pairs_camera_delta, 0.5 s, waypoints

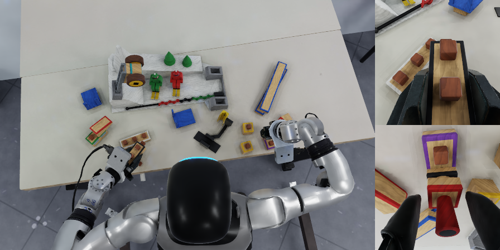R 259 22 1002, -4 6 100, -98 18 -5, 45. L -159 86 983, 49 -52 70, 82 54 -17, 31. Camera 1013, 0 -31 -95

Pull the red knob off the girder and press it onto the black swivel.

R: position x=-20 y=-41 z=-60 rotation rx=+0.3 ry=-0.1 rz=+0.0 grip=+1 | L: position x=+0 y=-1 z=+0 rotation rx=+0.4 ry=+0.1 rz=-0.1 grip=-14
